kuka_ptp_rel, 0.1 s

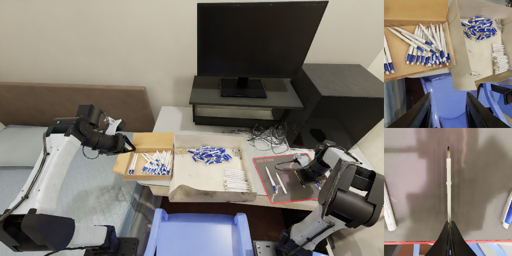R joints -32 99 66 -53 0 -41, 266 -498 43, 5 -3 -100, 15 -99 4, 2. L joints 3 80 91 -80 28 1, 285 266 269, 34 -45 -82, -15 -89 43, 39. Camera -105 -14 791, 70 4 -72, 3 -100 -3

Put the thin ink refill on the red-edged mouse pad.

R: PTP_REL {A1 -0.01, A2 0.49, A3 0.06, A4 -0.01, A5 -0.07, A6 0.11}
R: GRIP(0.0)
L: GRIP(39.7)
